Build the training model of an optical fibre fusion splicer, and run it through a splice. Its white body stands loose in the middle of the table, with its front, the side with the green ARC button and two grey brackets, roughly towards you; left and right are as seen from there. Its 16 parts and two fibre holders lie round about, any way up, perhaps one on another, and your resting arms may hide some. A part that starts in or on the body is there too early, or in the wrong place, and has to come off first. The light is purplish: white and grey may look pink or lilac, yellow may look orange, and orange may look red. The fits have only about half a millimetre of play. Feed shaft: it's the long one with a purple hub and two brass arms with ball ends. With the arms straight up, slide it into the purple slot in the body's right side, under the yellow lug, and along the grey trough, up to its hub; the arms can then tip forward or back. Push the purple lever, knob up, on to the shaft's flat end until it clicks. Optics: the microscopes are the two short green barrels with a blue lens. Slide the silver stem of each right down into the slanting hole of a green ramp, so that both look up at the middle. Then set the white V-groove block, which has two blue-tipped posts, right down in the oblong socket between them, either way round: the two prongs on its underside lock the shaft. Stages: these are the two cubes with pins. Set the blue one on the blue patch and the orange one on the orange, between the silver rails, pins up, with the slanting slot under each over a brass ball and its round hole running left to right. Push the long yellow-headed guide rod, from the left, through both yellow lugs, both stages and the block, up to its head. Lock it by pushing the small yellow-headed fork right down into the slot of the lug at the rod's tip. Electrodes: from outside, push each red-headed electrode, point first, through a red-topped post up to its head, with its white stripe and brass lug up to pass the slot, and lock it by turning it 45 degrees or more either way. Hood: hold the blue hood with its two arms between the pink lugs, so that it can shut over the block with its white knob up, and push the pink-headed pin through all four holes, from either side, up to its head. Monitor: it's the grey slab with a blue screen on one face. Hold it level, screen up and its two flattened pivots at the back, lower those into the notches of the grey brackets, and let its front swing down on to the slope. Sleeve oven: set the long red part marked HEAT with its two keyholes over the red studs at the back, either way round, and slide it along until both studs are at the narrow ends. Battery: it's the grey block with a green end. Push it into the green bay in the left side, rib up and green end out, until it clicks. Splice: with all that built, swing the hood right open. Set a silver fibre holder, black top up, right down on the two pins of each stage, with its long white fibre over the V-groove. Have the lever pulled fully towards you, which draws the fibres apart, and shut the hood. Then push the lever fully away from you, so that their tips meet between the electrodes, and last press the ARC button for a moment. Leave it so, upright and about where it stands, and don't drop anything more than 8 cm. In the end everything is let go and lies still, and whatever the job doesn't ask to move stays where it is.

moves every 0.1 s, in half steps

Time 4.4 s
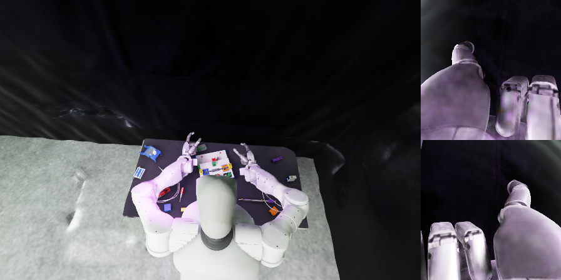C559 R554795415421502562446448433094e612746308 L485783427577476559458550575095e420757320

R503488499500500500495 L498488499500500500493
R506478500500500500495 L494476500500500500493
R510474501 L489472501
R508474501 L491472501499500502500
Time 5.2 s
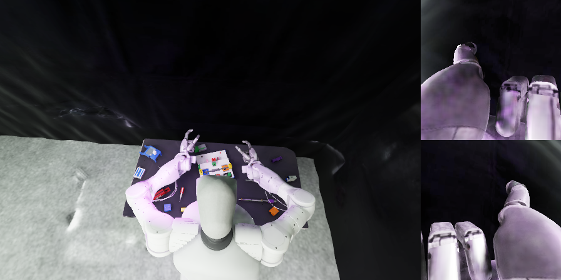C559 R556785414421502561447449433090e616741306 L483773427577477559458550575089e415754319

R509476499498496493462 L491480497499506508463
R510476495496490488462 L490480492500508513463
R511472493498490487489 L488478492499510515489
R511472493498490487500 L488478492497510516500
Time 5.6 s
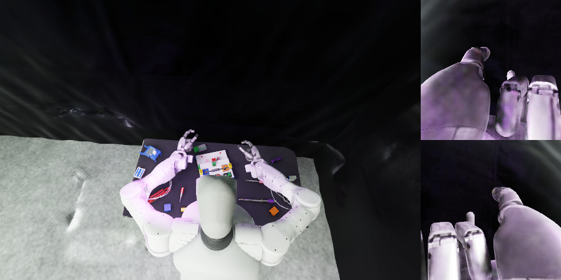C559 R558780413418510556447452430049e620734305 L481768425583486554458547577049e410748318

R508482496498494493500 L491486495499504510500
R506486494496490486500 L491492490499510516500
R505486487493482477500 L489494482497518527500
R509480486494480473500 L483490482496520530500
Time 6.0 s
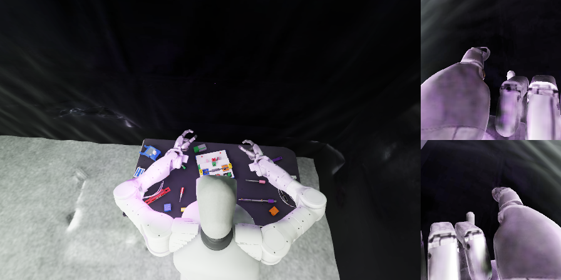C559 R559777410414524546448456426049e622728303 L479767422589500545459542581049e404742316

R509482486494478473500 L486492480496520530500
R509482486494478475500 L486490480496518530500
R509484486494480473500 L486492480496520530500
R509482486494480473500 L485490482496520530500
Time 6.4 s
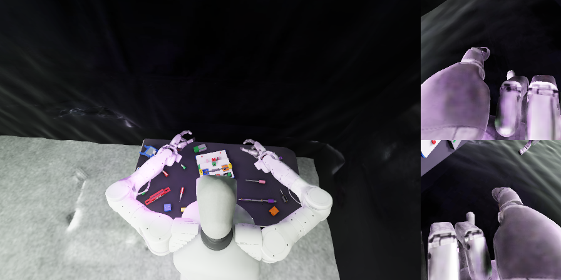C559 R560774407415541532452462421049e624721302 L477766418592520532462537585049e400735313

R507482485494478475500 L486492480496520530500
R507484485494478473500 L487492481496520530500
R509482486494480473500 L487490481496518530500
R509482486493480472500 L487490481496520530500
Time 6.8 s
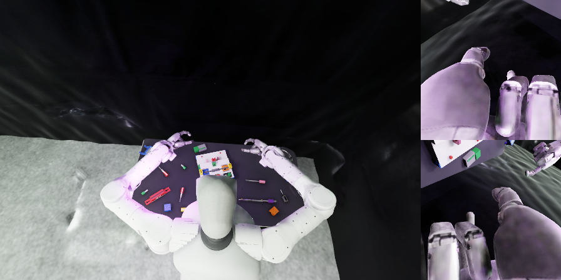C559 R562771403422562513459468414049e624714302 L474764413588546515469531590049e398729312

R507484485493480472500 L486492480496520530500
R505482485494478475500 L486492480496520530500
R507482485494478475500 L487492481496520530500
R507484485494480473500 L489492482496520530500
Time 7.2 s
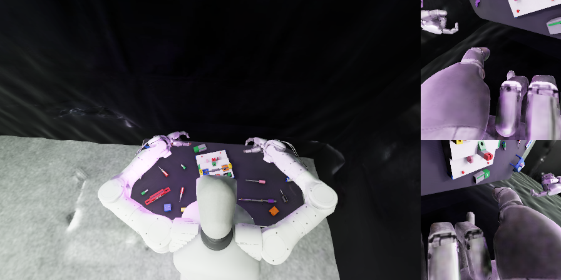C559 R563768399436577498468470410049e623709303 L471763409576566500476528593049e397724312

R505484485494478473500 L490492480494520530500
R505484485494478473500 L487492481496520530500
R505484487494480475500 L489492482497518528500
R504490493497488484500 L495494490499510516500
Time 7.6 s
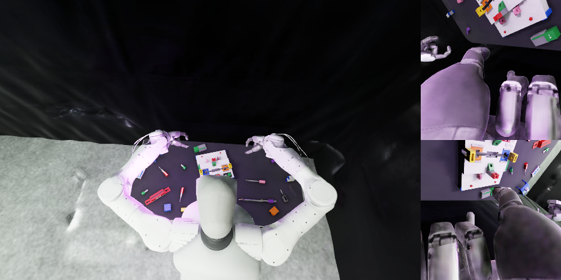C559 R565765396453587486476472407049e620704306 L469762405560579488483527595049e398721314

R502490494498490487500 L494494492499510515500
R504490489496486482500 L493496485497514522500
R503488491495486484500 L494494487498512518500
R503490492496488486500 L495496490497512516500
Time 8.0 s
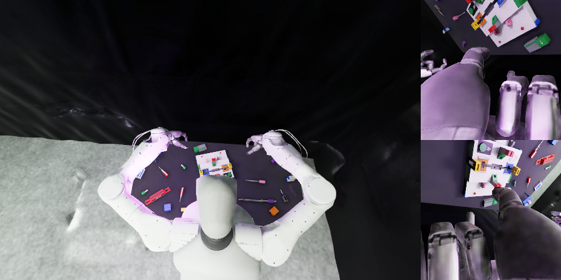C559 R566763394465591479481471406049e618701307 L468761402547586482488527596049e399719315

R503490492497488484500 L495496490496512518500
R503492492496488486500 L495494490499510516500e508474507
R500492494498490489500 L494496492499508515500e505474504
R502492494498492489500 L496496492498510512500
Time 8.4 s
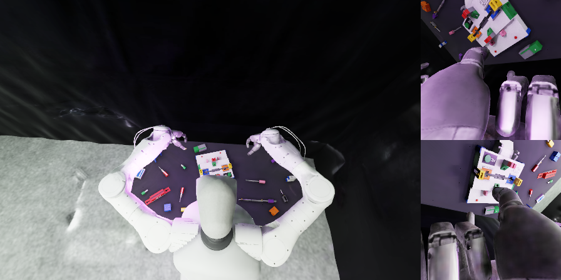C559 R566762393475594475486471405049e616699308 L467761400536591478491527596049e401715317

R502494494498492489500 L496498492499508510500
R502494494499492491500 L498496493499506510500
R501494496498492493500 L498496493499506510500
R501494496498492493500 L498498495499508510500e507474504
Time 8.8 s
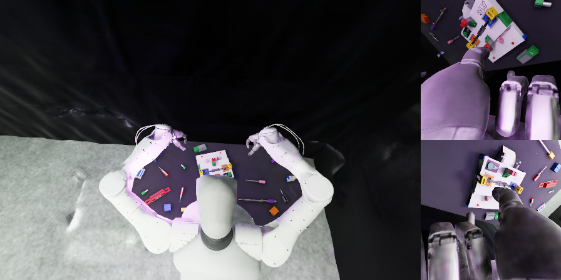C559 R567761392484595472489470405049e614697309 L466760399528593475494528596049e402714318

R502494494499494491500 L496498494499508510500e508470503
R501496496499496496500 L499492497
L499496496499504504500
Re491484501 L498498493499506508500
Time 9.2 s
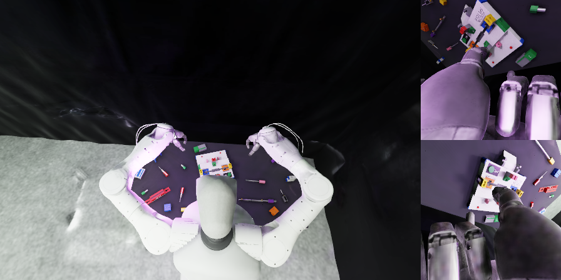C559 R567760391488595471491470405049e614696310 L465760398522594472497529596049e403710319

Re491482501 L498498495499506510500
L498498495499506510500e509472503
L498498495499506508500e508468501
L498494495499506508500
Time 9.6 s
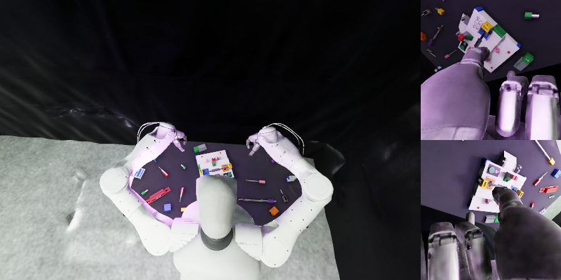C559 R567760391488595471491470405049e613694309 L464760396512595471499530596049e405705319

L498496495499506508500
L499498496
Le503490499
Le503490499
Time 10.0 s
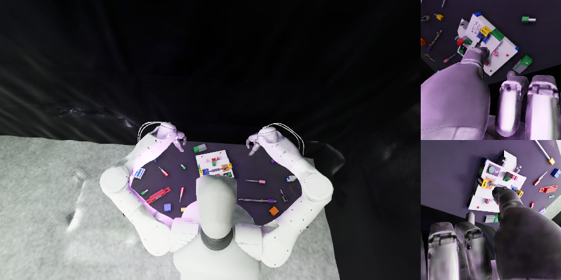C559 R567760391488595471491470405049e613694309 L464760395509595470500530595049e405704319

hold
hold
hold
R510506497498500493500 L492504497498500506500
R518510491496502488500 L481508494496500511500
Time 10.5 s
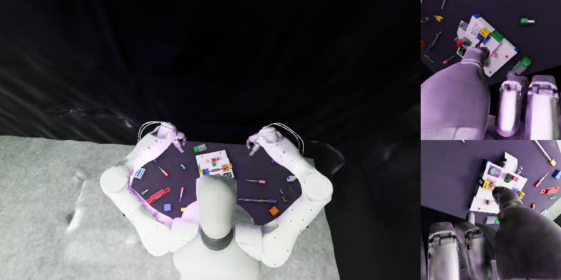C559 R568761391490595470491469405049e613694310 L464760395508595470500531595049e406703319

R523512489494502487500 L475510492495498513500
R523512489494500487500 L475512492495498513500e508474496
R525512489494500485500 L478512490495500513500e510468497
R518508491495500490500e489480501 L485504495499500510500
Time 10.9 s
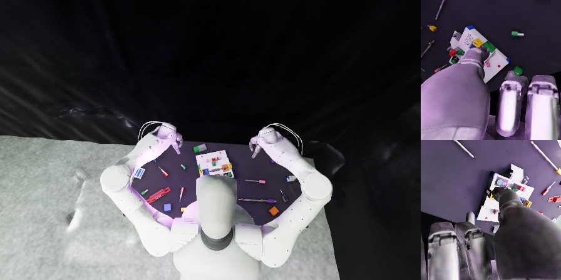C559 R573764388499594466487466407049e612693310 L458763393498594466496534594049e407699319

R518508491497500490500e487478500 L483506494499500510500
R520508492496500488500 L477510492496500511500
R523512489494500485500 L475512492495500513500e513470498
R525512489496500486500 L475510492495500513500e517462499
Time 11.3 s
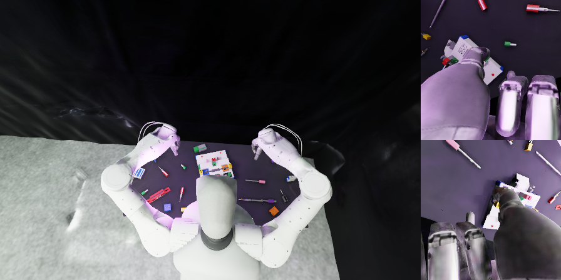C559 R578766386508592463484464408049e610690310 L453765391489592463492536593049e408696319

R523512489496500488500 L477508492497500514500
R518508491495502490500e482478502 L485506495499500510500
R518508491495502490500e478474503 L483508494497500509500
R520508492496500488500 L477510492496500511500e521468501
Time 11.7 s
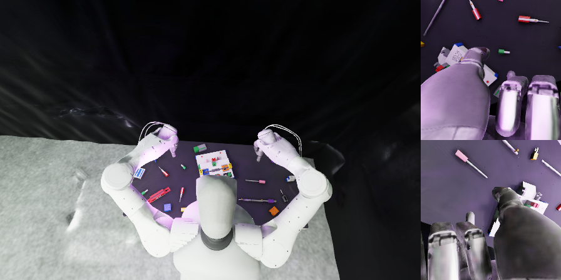C559 R581768384514590460480463409049e607687311 L450767390483591462490537592049e409694319

R523512489496500488500 L475512492495500513500e527460501
R523512489496500486500 L479506493497500514500
R523510489494500485500e479484506 L478510490497498514500
R518508491495500490500e477480507 L481508494497500509500
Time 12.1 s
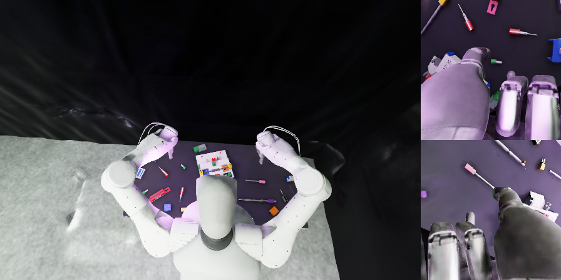C559 R587770381523587456476461411049e605685311 L444770388474587459485539591049e414688320

R515506494497500490500 L483508494497500509500e528472503
R520510490496500488500 L480510491495500513500e536464506
R525512489494500487500 L479508493497500514500
R525512489494500487500e476486509 L477512492495500513500
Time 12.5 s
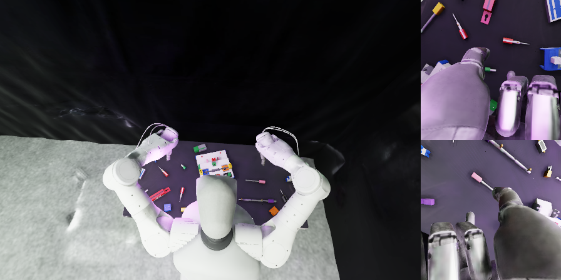C559 R590772380529584453473460412049e603684312 L440772387467584457482539590049e418684320

R523512489494500485500e471482509 L475512492495500513500e527482507
R515506493498500489500 L483508494497500509500e530478504
R516508491497500490500 L485504495497500509500
R523510489496500488500 L479510493496500511500
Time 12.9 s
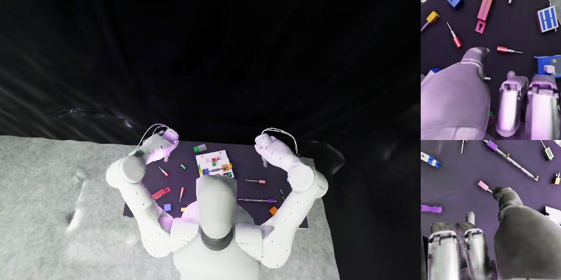C559 R595774377537579451469460414049e599682314 L435774385459579454478541589049e423681322

R523512489494500487500e473490510 L477512492497500514500
R520510490493500489500e468488512 L480510491498500512500e533484507
R517508493497500490500 L482508492497500509500e538480507
R515508493497500490500 L485504495497500509500
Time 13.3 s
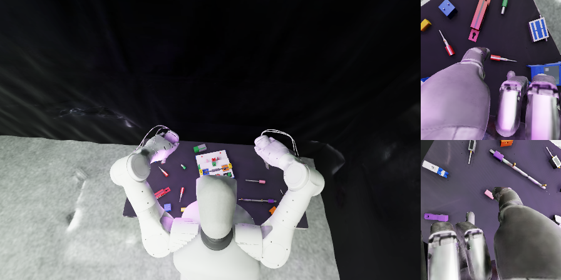C559 R600777375542574448466460415049e594681316 L431776383453574452475541588049e428679323

R513506494496500492500 L489506496497500508500
R513506494498500493500e477494507 L487506495497500508500
R513506494498500493500e474492508 L487506495497500508500e525492506
R508504496496500492500 L489506496498500506500e532490507
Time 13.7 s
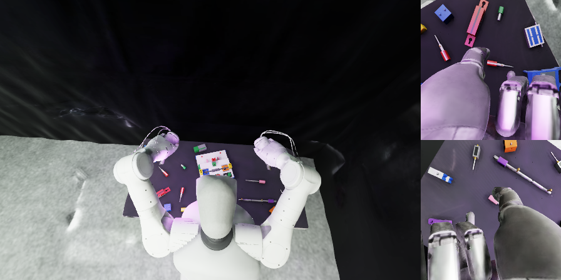C559 R602778374546570446464460416049e591680317 L428778382449571450472541587049e431679324

R508506496498500495500 L491504497498500506500
R510504495498500495500 L492504497498500506500
R510504495 L492504497498500506500
R510504497498500495500e478496507 L492502497
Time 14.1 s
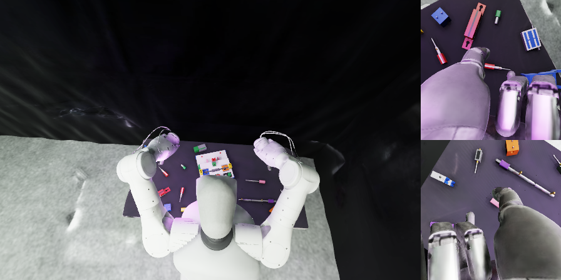C559 R603779373548569445462459417049e590680318 L427778382447568450471541586049e434679325

R508504496498500495500e474494508 L492502497499498504500e522494503
R505502498499500496500 L492504497e526494505
R506502496 L494502498501502504500
R508504496499500496500 L494502498
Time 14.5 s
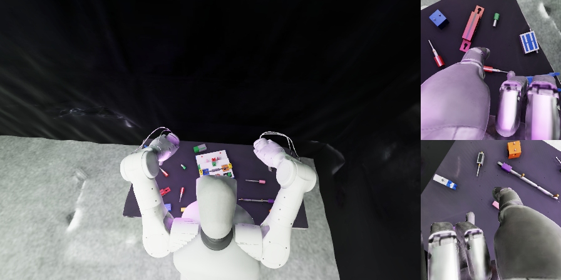C559 R605779372550567444461460417049e587680319 L425779381446567449469541586049e437678326

R507504498e483500507 L494502498499500504500
R505504498497500497500e481500506 L492504497
R505502498498500495500 L492504497499500504500e520498505
R508502496 L494502498498500506500e523498506
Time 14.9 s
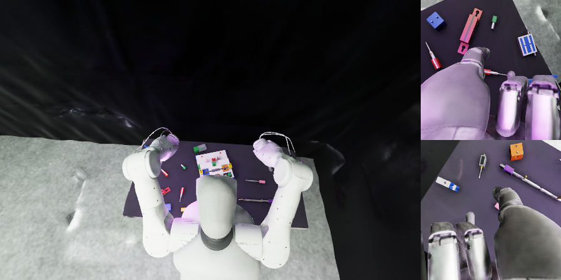C559 R606780372552564444460460418049e584680320 L424780380444565448468541586049e439678327

R508502496499500496500 L496502499
R508504496 L492504497499500504500
R503502497 L494502498
Re488500504
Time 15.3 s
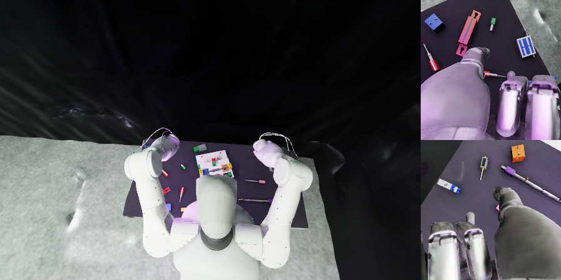C559 R607781371553563443459460418049e584680320 L423780380443563448467541585049e440678327

Re488500504
hold
hold
hold
R508496509502504505500 L494494511504496493500
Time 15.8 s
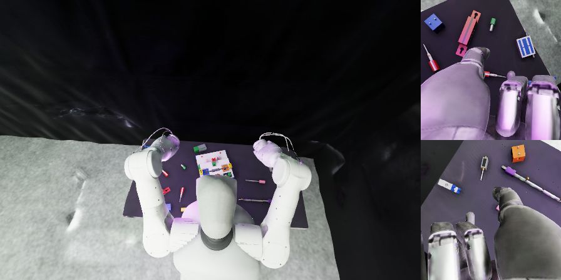C559 R608780372552564443459461418049e583680320 L423780380443564448467540585049e440678327

R513490517509508511500 L489488520510492489500
R517488518511508512500 L488488521511492487500
R513490517509508510500 L490492518509492486500
R513490517511508510500 L487490519509492486500
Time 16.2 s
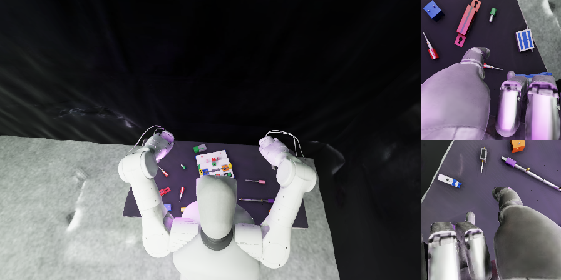C559 R610778376543572446457463417049e588680318 L420778385453573450466537586049e435678325

R514490520513508513500 L488490521509492486500
R516488520511508512500 L488490521511492487500
R513490517509508511500 L490490518511492487500
R513490517511508512500 L490490518509492486500
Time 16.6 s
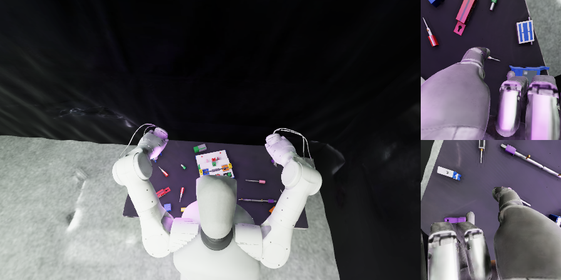C559 R613776380533580450456466417049e592680316 L417775389463580453464534587049e430678323

R514488520511508512500 L489490520509492486500
R514488520511508512500 L488490521511492487500
R513490517511508512500 L489490520508492488500
R512492515509506510500 L490490516508494488500
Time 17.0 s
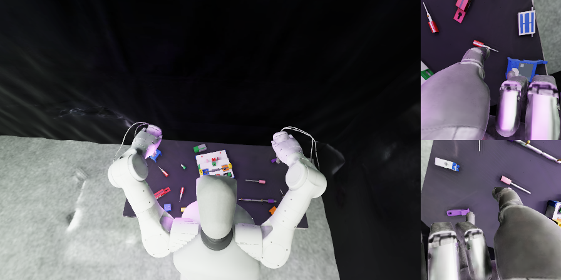C559 R616774384524586454454468417049e596680314 L415773393472586457462531587049e426679322

R510492514508506509500 L493492515508494490500
R510492514508506509500 L493492515508494490500
R509494511506504506500 L494494513505496491500
R507494511506504506500 L494494511505496491500
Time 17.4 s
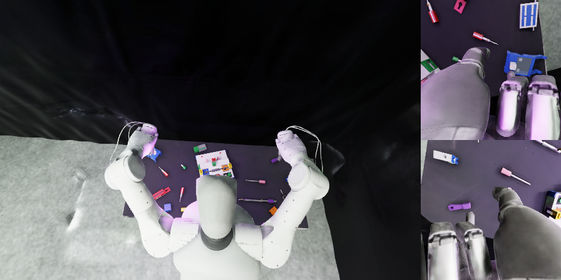C559 R618772387516590459452470417049e599681313 L413771396480590461461529587049e423679320

R508496509506504506500 L495496509504496493500
R506498506504504506500 L495496509504496495500
R504496506502504505500 L497498508504496495500
R504496506503502503500 L497498508504498493500
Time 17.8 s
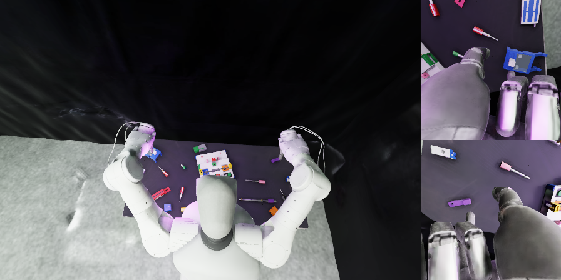C559 R619771389512592461451471417049e600682313 L412770398485592463460528587049e422680320

R504498506503502503500 L497496508504498495500
R504496506503504503500 L498496506503498497500
R504496506503504503500 L498498506504498495500
R506498506503502503500 L496498507504496495500
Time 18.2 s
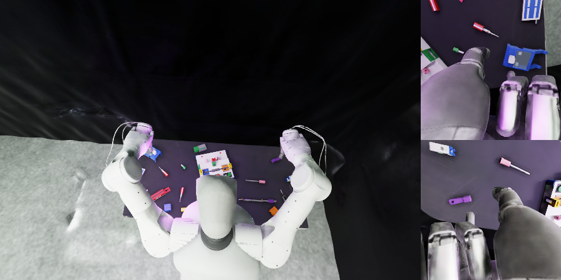C559 R620770390508593463450472418049e601682312 L411769399489593465459527587049e420681319

R504498506503502503500 L498496506
R505498504503502503500 L498496506501498496500
R505498504503502503500 L498498506502498494500
R504498506503502503500 L496500505504498495500
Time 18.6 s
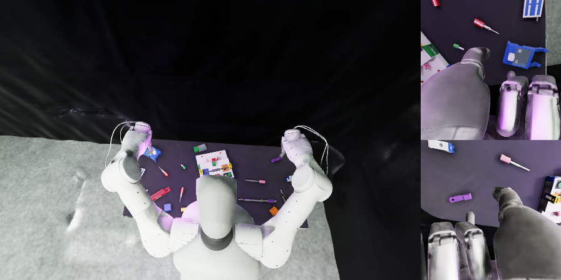C559 R621770391506594465450473418049e602683312 L411769401491594466458527587049e420681319

R504496506503502503500 L498498506504498495500
R502496505503502503500 L498496506
R502498505502502505500 L498496506501498496500
R503498503 L499500504
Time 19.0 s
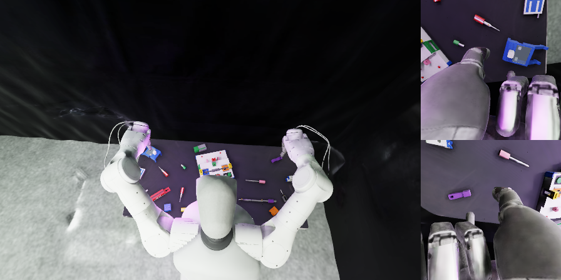C559 R621769392503595467450473418049e603683312 L410768402494595468458527587049e419682319

hold
hold
hold
hold
R499508491502500501485
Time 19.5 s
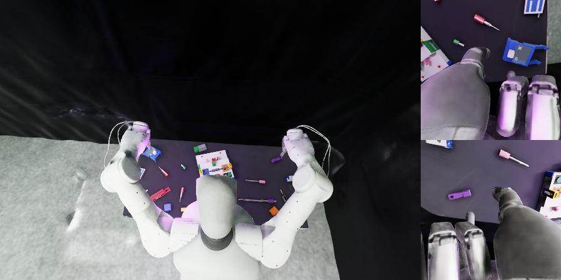C559 R622769392502595467450473418049e603683312 L410768402495595468458527587049e419682319

R496516482504498499485
R496518480504498499495
R496516482504498501500
R496516480502496501500
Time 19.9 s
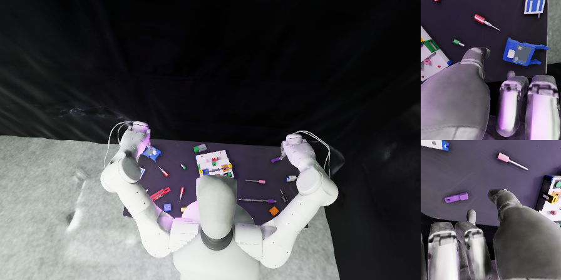C559 R620773388502595470452475416035e606681308 L410768402495595468458527587049e419682319

R496516480503496499500
R498516482504498499500
R498512487
R499512485503498499500
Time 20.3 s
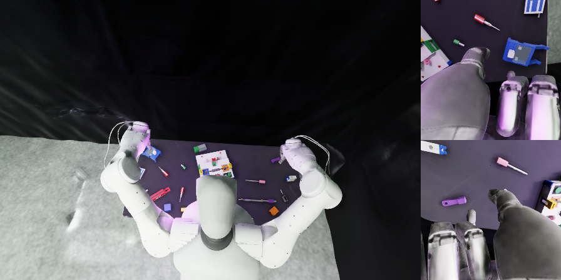C559 R619776384502596472453476415035e608681306 L410768402495595468458527587049e419682319

R498516482504496499500
R496518480
R496516480504498501500
R496516482504496499500
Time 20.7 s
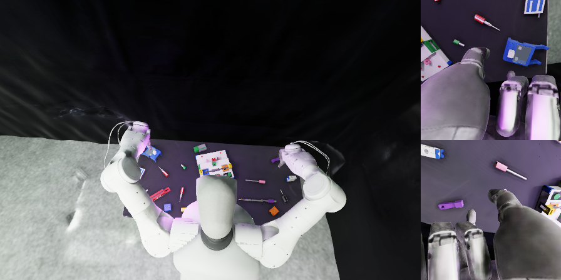C559 R618780379503597475455479413035e611680302 L410768402495595468458527587049e419682319

R496516482
R496516480504498501500
R499512485
R498512487503498499500
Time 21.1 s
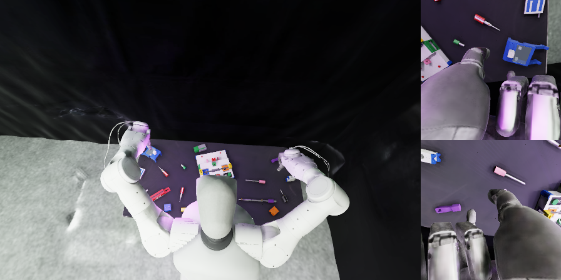C559 R617783375503597477457480412035e613680300 L410768402495595468458527587049e419682319

R495516484503496499500
R496518480504496501500
R496516480
R496516480504498499500
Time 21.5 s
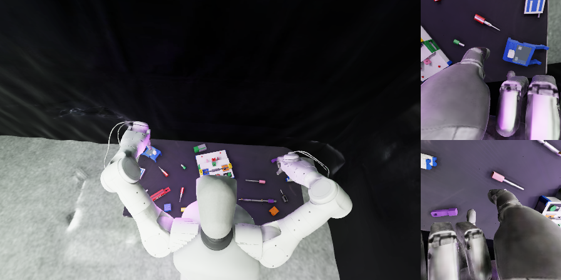C559 R616787372503598478459481411035e614680298 L410768402495595468458527587049e419682319

R496516482
R496516482503498499500
R496512486503496499500
R497512484504498501500e513508487
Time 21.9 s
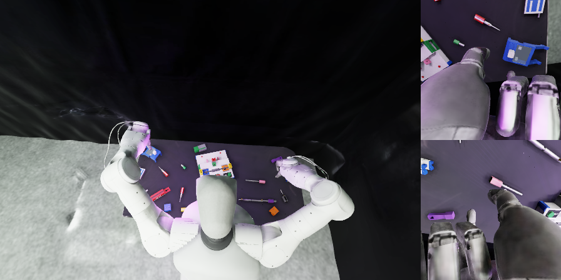C559 R615790367504598481461484409035e616681296 L410768402495595468458527587049e419682319

R496516482504498501500e515508486
R496518482504496501500
R496518482
R496516480503498499500
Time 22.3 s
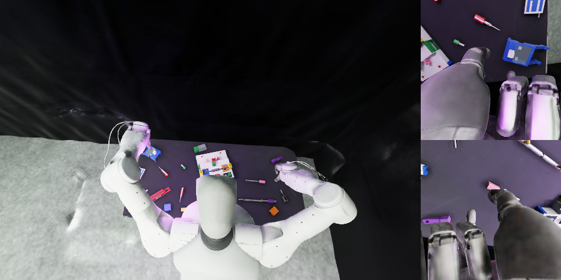C559 R614794363504598483464486408035e618682293 L410768402495595468458527587049e419682319

R496516480504498499500
R496516482504498499500
R496514486
R496514486502498501500
